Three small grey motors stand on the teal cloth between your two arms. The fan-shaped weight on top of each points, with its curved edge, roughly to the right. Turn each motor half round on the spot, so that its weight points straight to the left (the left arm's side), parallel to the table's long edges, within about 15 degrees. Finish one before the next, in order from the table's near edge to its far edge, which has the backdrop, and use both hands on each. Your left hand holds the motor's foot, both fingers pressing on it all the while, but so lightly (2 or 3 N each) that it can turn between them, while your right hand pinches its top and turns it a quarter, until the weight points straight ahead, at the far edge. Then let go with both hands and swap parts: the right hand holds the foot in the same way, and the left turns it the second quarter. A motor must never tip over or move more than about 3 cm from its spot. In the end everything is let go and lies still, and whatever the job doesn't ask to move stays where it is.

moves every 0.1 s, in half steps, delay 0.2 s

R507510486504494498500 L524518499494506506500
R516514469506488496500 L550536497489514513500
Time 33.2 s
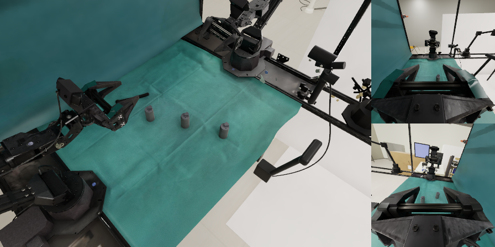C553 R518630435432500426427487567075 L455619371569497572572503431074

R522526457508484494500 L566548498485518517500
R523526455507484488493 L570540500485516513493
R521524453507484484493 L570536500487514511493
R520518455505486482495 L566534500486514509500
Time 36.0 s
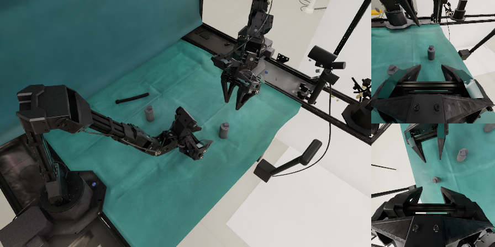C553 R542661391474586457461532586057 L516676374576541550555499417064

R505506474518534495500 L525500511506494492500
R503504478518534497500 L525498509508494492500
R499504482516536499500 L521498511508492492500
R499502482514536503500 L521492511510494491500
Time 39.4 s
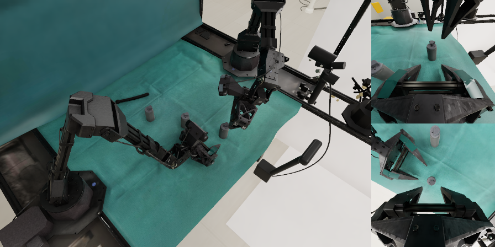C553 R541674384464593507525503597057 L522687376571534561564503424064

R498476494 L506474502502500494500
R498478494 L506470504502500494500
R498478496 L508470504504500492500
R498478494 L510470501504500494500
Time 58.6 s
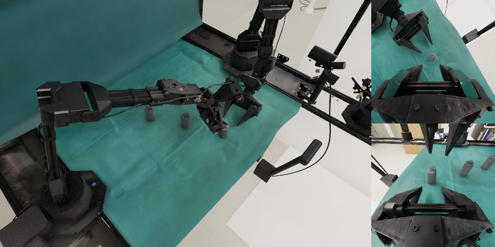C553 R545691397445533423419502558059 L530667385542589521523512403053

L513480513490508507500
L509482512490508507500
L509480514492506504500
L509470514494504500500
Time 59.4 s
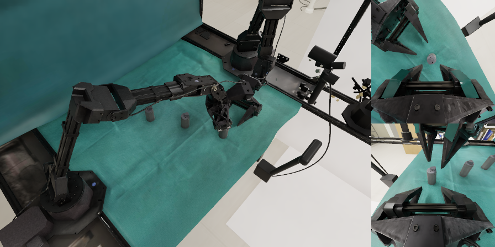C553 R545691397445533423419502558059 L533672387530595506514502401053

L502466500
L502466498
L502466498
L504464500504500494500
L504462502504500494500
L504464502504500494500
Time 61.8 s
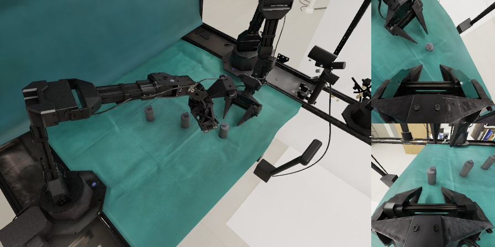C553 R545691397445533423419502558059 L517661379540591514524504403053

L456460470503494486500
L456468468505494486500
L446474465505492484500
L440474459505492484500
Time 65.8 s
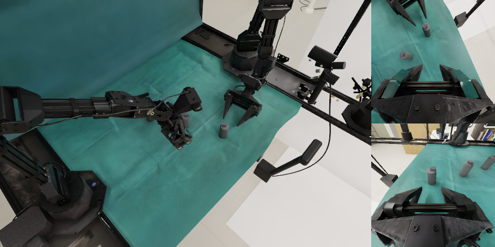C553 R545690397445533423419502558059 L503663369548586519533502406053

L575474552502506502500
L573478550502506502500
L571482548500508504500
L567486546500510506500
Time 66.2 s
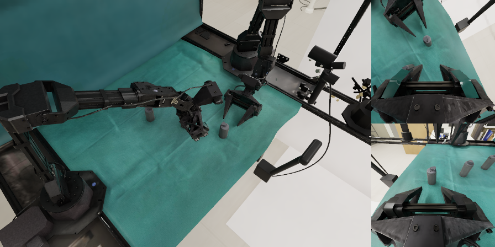C553 R545690397445533423419502558059 L516663376544588516528503404053

L560486543500510506500
L546480535502506502500
L534482526502506502500
L525484523500508502500
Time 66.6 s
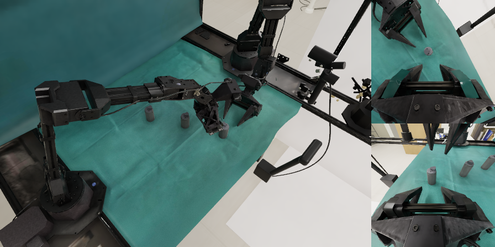C553 R545690397445533423419502558059 L527667382539591511521503402053

L521486519500508502500
L517480519500504502500
L515476517502502500500
L515472517502502498500
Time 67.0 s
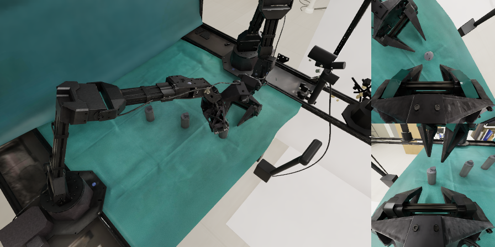C553 R545690397445533423419502558059 L531671384534594508516502401053

L513476515502504498500
L513476513502504498500
L513474513502502498500
L511468513
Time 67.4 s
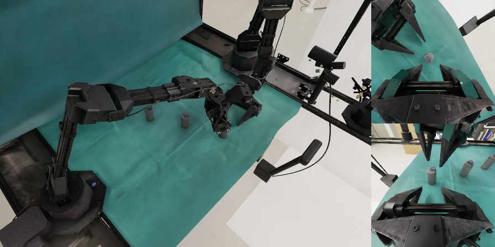C553 R545690397445533423419502558059 L532673385531595506514501401053

L509464512504500494500
L505462510504500494500
L505460510504500494500
L505460510504500492500
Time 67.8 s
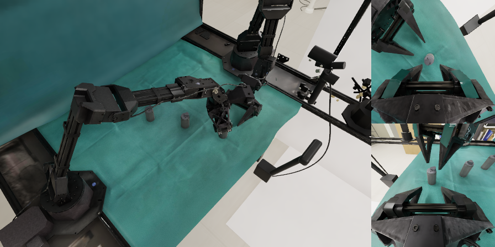C553 R545690397445533423419502558059 L533674385529596505513501401053

L506458508504500492500
L507458510504500492500
L505462510504498492500
L505460510506500492500
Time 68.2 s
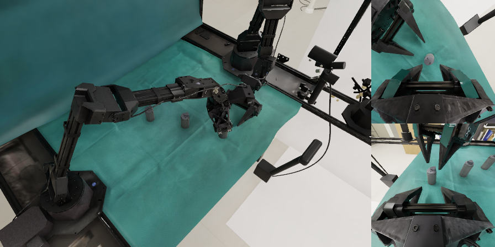C553 R545690397445533423419502558059 L533674385529596505513501401053

L504460508504500492500
L503462510504498492500
L503462510504498494500
L503462510504498494500
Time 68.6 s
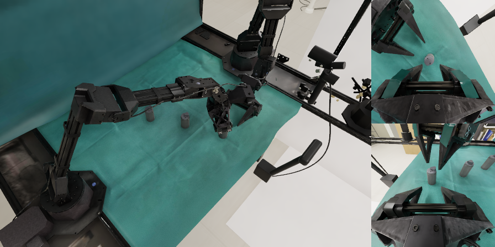C553 R545690397445533423419502558059 L533674385529596505512501401053

L503460510504498492500
L505462510504498492500
L504460508504498492500
L503462510504498492500
L503460510504498492500
L505458510504498492500
L503460510504498492500
L503462510504498494500
L503458510504498492500
L502462508504498492500
L504460508504498492500
L503458510504498492500
L503462510504498494500
L503460512504498492500
L503460510504498492500
L503462510504498494500
L502462508504498494500
L503462510504498492500
L505460510504498492500
L503462510504498492500
L503460510504498494500
L503460510504498492500
L503462510504498492500
L505460510504498492500
L504462508504498492500
L503462510504498494500
L502460508504498494500
L500500500500500500500
L500500500
L500488502
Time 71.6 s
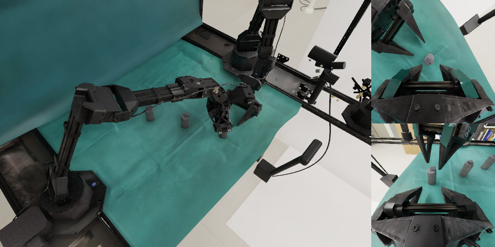C553 R545690397445533423419502558059 L533676385528596504512501401053

L502472502
L502472504
L502470502
R489508487 L511462517506498492500
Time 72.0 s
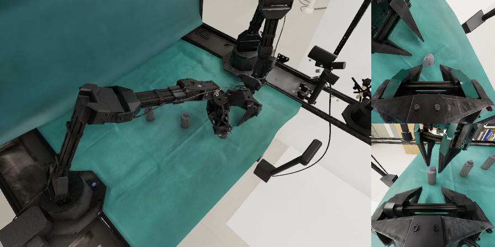C553 R545690397445533423419502558059 L533678385527596503512500401053

R478514473502500500500 L518456527505496488500
R466520464 L522462531505494486500
R464520462504500498500 L518470529505494488500
R474516471 L513472523503496490500
R479510475 L511476517504496492500
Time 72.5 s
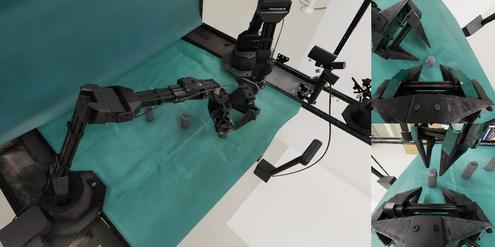C553 R541692391446533423418502558059 L535677387530595505513501401053

R483506475500500502500 L509476514504496494500
R481504479 L509478514504498494500
R483504483498502500500 L511476511504498492500
R483504487 L511478509504498492500
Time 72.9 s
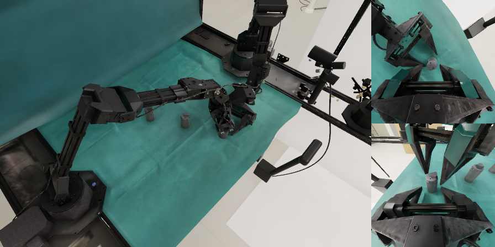C553 R538693387446533423418502558059 L536678388531595506514501401053

R487506489 L509474510502496494500
R492506492500502500495 L508472508502498494495
R492502498500502500495 L506472506502498494495
R498502500500500500495 L505470510504498494495
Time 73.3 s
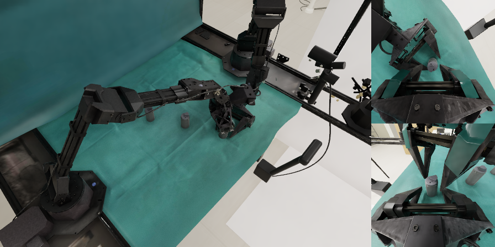C553 R536694385446533423419502558058 L536679388531595506514502401052

R496502500500500500495 L506472508504498494500
R496502498 L504472508504498494500
R496502500 L504472506502498494500
R494500500 L504470506502498494500
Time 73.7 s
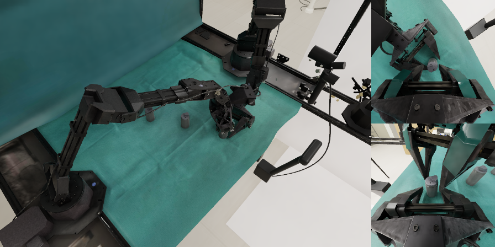C553 R537694385446532422418502558051 L537679388532595506514502401048

R496502500 L502472508
R494504502 L502472508
R498502502500502498495 L502474500502500496500
R498504504500502498495 L502480496
R500506506502500500495 L500480494502500498500
R502504504500500500495 L502478496
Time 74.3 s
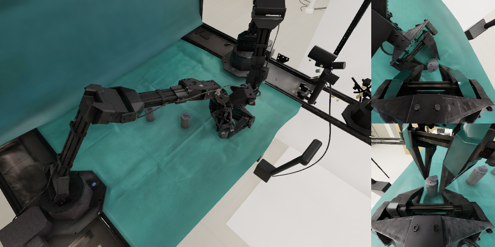C553 R536694385446532423419502558047 L537679388532595506514502401048

R498504506500502500495 L504476496
R500504504502500498495 L504476496
R502506504502500498495 L502476498
R500502504502500500495 L502476498
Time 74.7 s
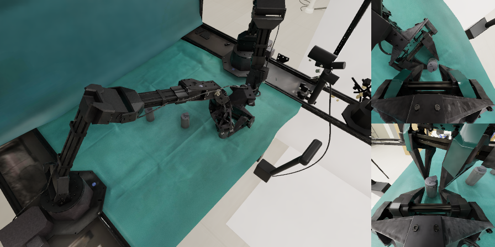C553 R536694385445532423419502558041 L536679388531595506514502401048

R502504506502500500495 L502476500
R500504506502500498495 L504474498
R500502504500500500495 L502478498
R500502504500500500495 L504474498
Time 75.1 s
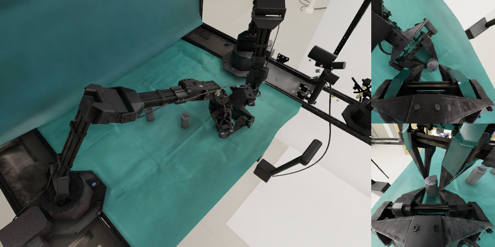C553 R536694385445532423419502558034 L536679388531595506514502401048

R502504504502500500495 L502476498
R500504502502500498495 L504472500
R502504504502498500509 L504476498
R500504504 L504476498
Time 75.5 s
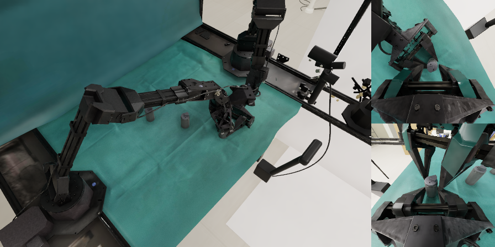C553 R536694385445532423419502559034 L536679388531595506514502401048

R502504504 L504476498
R502504504 L504474500
R500504504 L504472500
R500502504 L504476498
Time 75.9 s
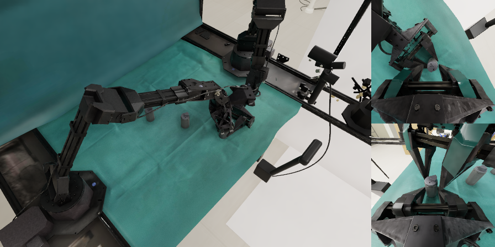C553 R536694385446532423419502558034 L536679388531595506514502401048

R502502504 L504476498
R500504504 L504478496
R500502504 L504474498
R502502504 L504476498
R500502504 L502476500
R500504504 L504476498
R502504504 L502480498
R502504504 L506482492
R500502504 L504484494
R500504504 L506480494502500496492
R500502504 L504480498502500496492
R502504504 L502478500502500496484
R500502504 L504478500502500496484
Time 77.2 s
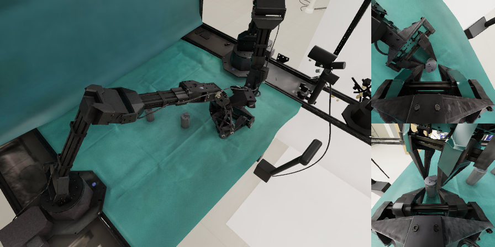C553 R536694385446532423419502558034 L537680387531595506514502401041

R500504504 L502476502502484496484
L504472500502468494484
R500502504 L504474500502460494492
R500502504 L502474500502458496492
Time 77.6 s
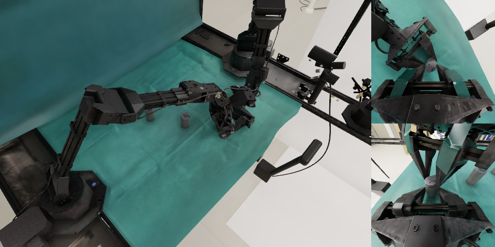C553 R536694385446532422418502558035 L536680387530595508524501403034

R500502506 L504474502504458496492
R500504504 L506476504504458496490
R500502504 L506476502504460496490
R498502506 L506476506502458496490
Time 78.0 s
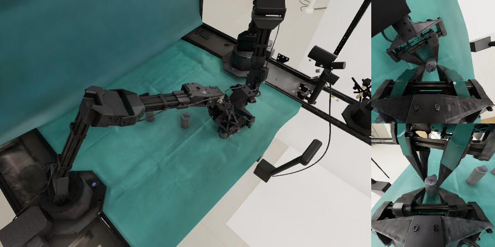C553 R537694385446532422418502558034 L536680387527595516549501413034

R498504504 L508476504502458496490
R500504504 L508478506504458496490
R500502504 L508478506504460496490
R500504504 L508480506504460496490
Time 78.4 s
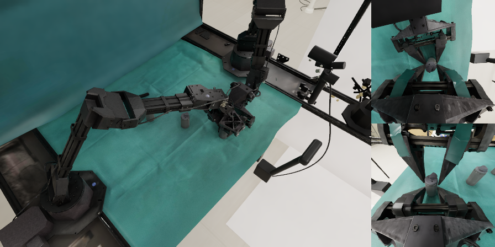C553 R537694385446532422418502558035 L535679387522595523572500430034

R498506506 L506482506502458496490
R498502506 L506482506504458496490
R498502506 L506482508504458496490
R500504504 L506486506502460498490
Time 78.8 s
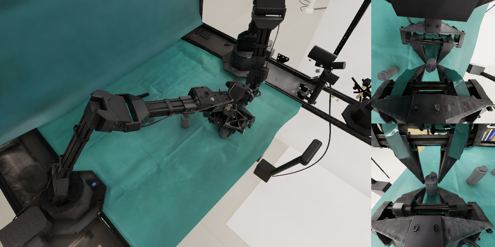C553 R537694385446532422418502558035 L535679387515595527588500452034

R498502506 L504484508502458498490
R498504506 L506484504502458498490
R496504506 L506484502504458498490
R498506506 L506484504504458498490
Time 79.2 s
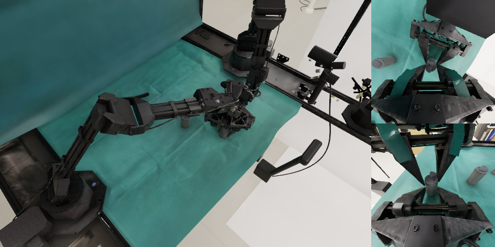C553 R537694385446532422418502557035 L535679386507595530597500477034

R498502504 L504486504502458498490
R498502504 L504484506502458498490
R498504506 L504484504504474498490
R496502504 L504486504504490498490
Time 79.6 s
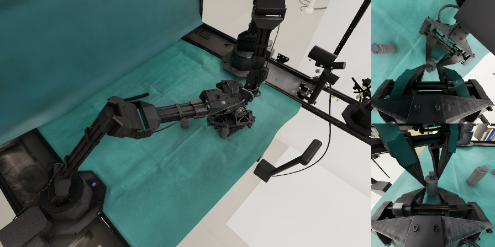C553 R537694385446532422418502557035 L534679386499595530600500505034

R496504508 L506484502
R496504506 L504482504
R498502506 L506482504
R496502506 L504484504
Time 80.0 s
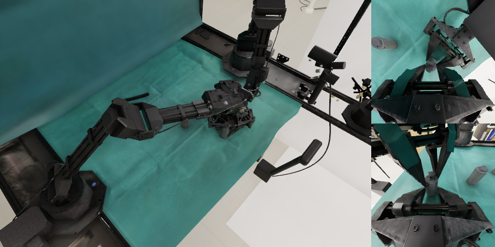C553 R537694385446532422418502557035 L535679386498595531600500509034

R496504506 L506486504
R500504504 L504484504
R498504506 L506482504
R496504506 L504482504
R498502506 L504484506
R498504506 L506484502
R498504506 L506482506
R498502506 L506484504
R500504506 L506482504
R498504506 L504484506
R496504506 L504484504
R498506506 L506484504
R498504506 L502484506
R498502506 L504482504
R496504506 L504484504
R498504504 L506482504
R500504504 L504482504
R498502504 L504482504
R498504504 L504484504
R496500504 L506482504
R496504506 L504484504
R498504506 L504482504
R498502504 L504482504
R498504506 L504482504
R498504506 L504488504
R498504506 L506494504
R498502504 L504498504
R496506506 L504500506
R494502506500502500519 L502498504504500498514
R492502506500504500519 L500500506502500500514
R494502506500502498512 L498496502502500500510
R496502504 L498490500
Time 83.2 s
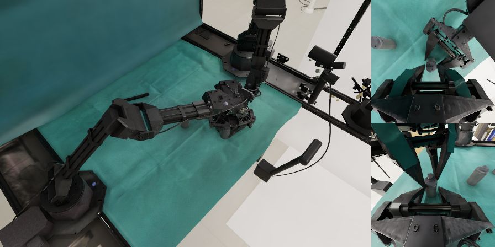C553 R537694385446532422418502557051 L535679386499595531600498509046

R509492524502498496500 L496470494502510496506
R520484543504496492500 L495448488501520490506
R522474543501496478500 L491442486503528482507
R520474535498498466500 L489446487505532478505
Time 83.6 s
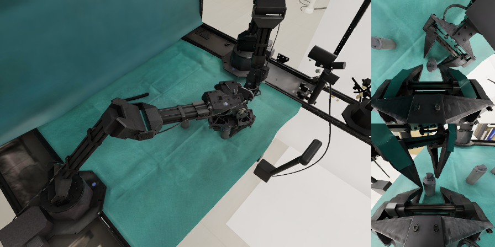C553 R538693388447534422418503557054 L535678385501595531600497505052

R510474532498500460500 L483460489505532478507
R500474532498504458500 L477468489505532478505
R492472531498506458500 L466472496507530476500
R486470529498508460500 L460474500509528475500
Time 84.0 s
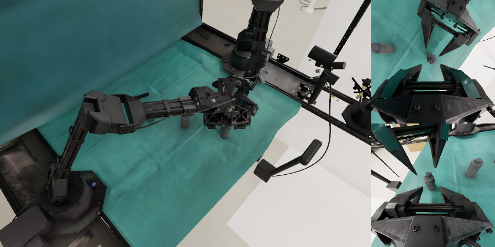C553 R541687393456543421421523556054 L533673381520593530598485484060

R477470525500512460500 L448480503511526475500
R469472524502514460500 L442490501513526475500
R459468520504518464500 L434496502515524475500
R453464511504520466500 L426502504517520475500
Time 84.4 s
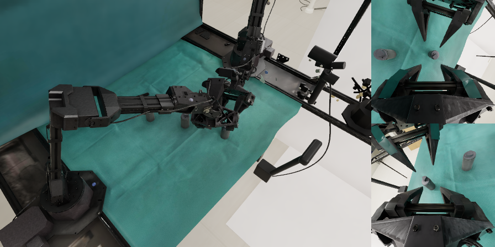C553 R538681397464553423434544561054 L525671380538588530590473465060

R444464505508522467500 L420512506519516477500
R436464504510522471500 L416514509521512479500
R454476503509516481500 L440512509515506487500
R454478499511518483500 L443514511517506487500
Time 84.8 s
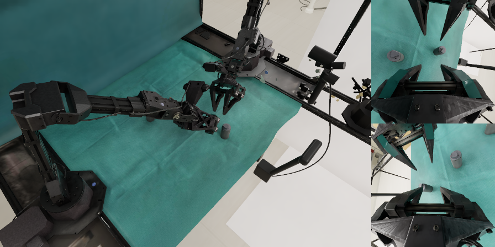C553 R530676399466564431454553571054 L512673380554578533580465452060

R448478497515520481500 L433520512523506487500
R436482498521526481500 L425526514527504486500
R434488498525526481500 L423526518529502488500
R442494497527526482500 L431528518530502492500
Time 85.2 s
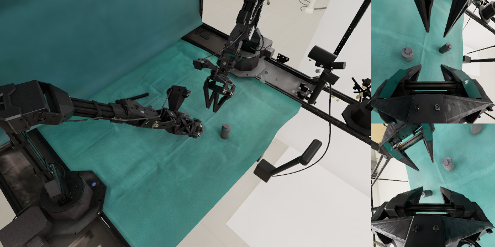C553 R522672398467573441471552581054 L501675382561568540575465444060

R444498497529526484500 L439530515530502494500
R450500497531528488500 L447530515532502498500
R456502494532526492500 L453536515530500500500
R470500496522516497500 L467530510518498501500
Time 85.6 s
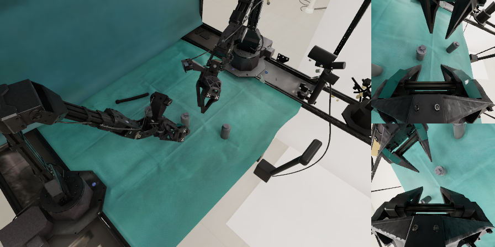C553 R513672397467586460491539592054 L492678384566555551572473436060

R476504495522516499500 L472532510518500503500
R478504493526520499500 L473534512524500507500
R484500493520514501500 L476530507518500505500
R484500495520516503500 L482526507518500505500
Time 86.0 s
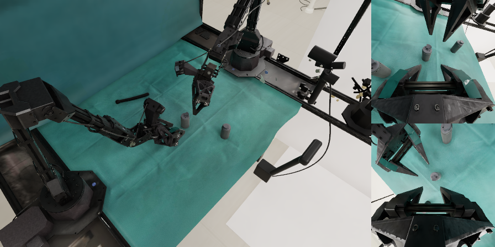C553 R508673397466591478505525597054 L488681386567547558571483431060

R486502493522520503500 L482528507522502507500
R488502495520516503500 L484528505518502507500
R488504497518514505500 L490526503516500507500
R486504499518514507500 L492524504516500507500
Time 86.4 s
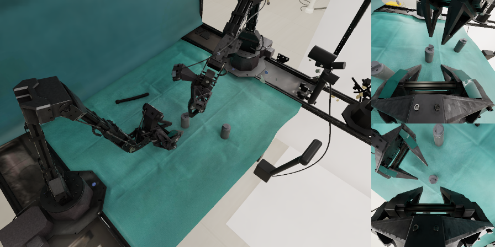C553 R506675396464593493515513598054 L487683387568539562570493429060

R486506501518516505500 L494524502516502507500
R490502499514512505500 L496520500512502505500
R492498498508506504500 L494516500506500504500
R494492496 L496512498
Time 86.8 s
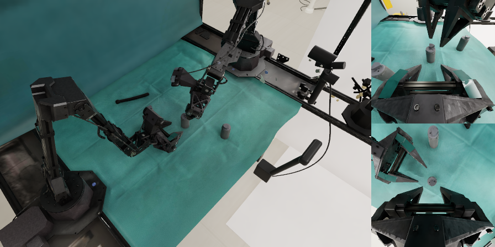C553 R504677396462592506523504597054 L487685388567534566570501428060

R494490496 L494512498
R494494498 L496512496
R496492496 L496512496
R498494498 L496514496
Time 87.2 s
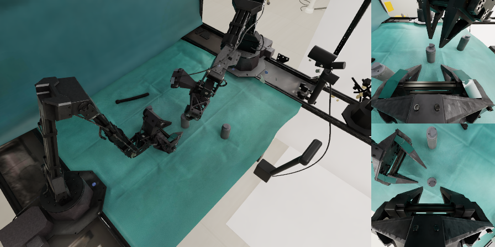C553 R503678396462592507524502597054 L487686388567534566570501428060

R496490498 L496512498
R496490498 L496510498
R496492498 L494512498
R496490498 L496510498
R496490498 L496512496
R496490498 L498512496
R498492498 L496510498
R496492498 L494512498
R496492498 L494512498
R496492498 L494512498
R498490498 L494512498
R496492498 L496514496
R498492498 L494510498
R498490498 L496510498
R496490498 L494510498
R496492498 L496510496
R496490498 L496510498
R498494498 L496512496
R498494500 L496512496
R500496498 L496510496
L494510498
L496508498
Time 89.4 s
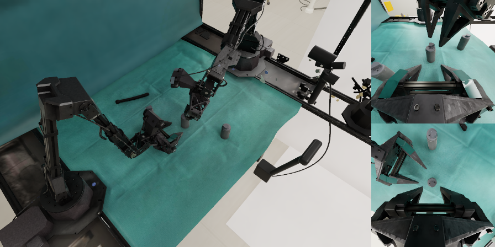C553 R503677395461592507524503597054 L487686388567534566570502428060

L498508498
L496508500
L496508496
L496508498
L496506498
L496506498
L496506500
L496508498
L496506498
L496508498
L494508500
L496510498
R492510506500502500500 L507516514
R487522517 L514524529498498506500
R483530517502504500500 L524526539498498506500
R483534521504504498500 L522522541500498506500
R485530519 L516516531
R489530519506502498500 L513512525
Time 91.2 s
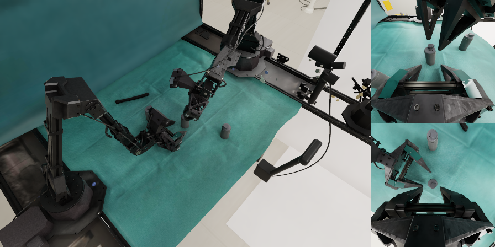C553 R501679396460591507525503597054 L492689393567535566569503428060

R491530515 L511508525500498500500
R491528517 L511508521
R493524512 L507510520500498500500
R493526516 L507504520
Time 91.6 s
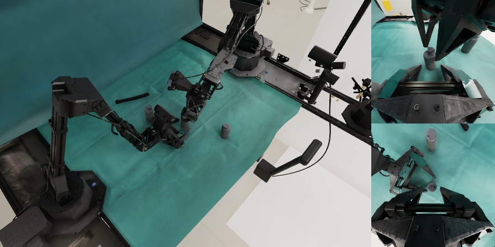C553 R500682396460591508525503597054 L495689396567535566569503428060

R493522514 L503504516
R495518514504502498495 L497506512500496500495
R497514512504504498495 L495506510500496500495
R497514512504504498495 L494506508500498500495
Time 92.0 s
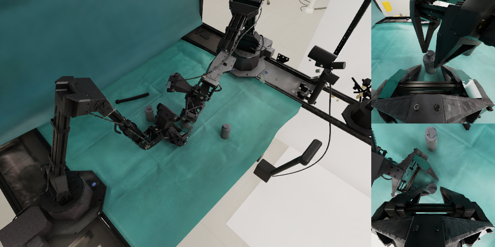C553 R499683397460591508525503597052 L497690398567535566569503428059

R497512512504502498495 L498506504500498500495
R495508510 L494504504500498500495
R497510510 L494502504
R497510510 L494504504
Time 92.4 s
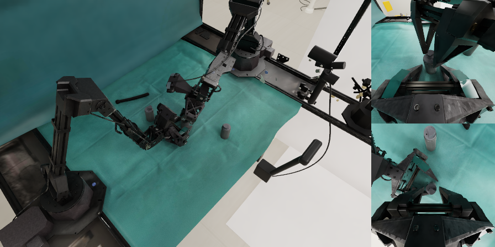C553 R499684397461592508526502597046 L497690398566535566570503428051

R495506510 L494504504
R495510510 L496504504
R496502504500500500500 L496500500500498500495
R500498498 L498494498500500498495
L500496498500500498495
L498496498502500500495
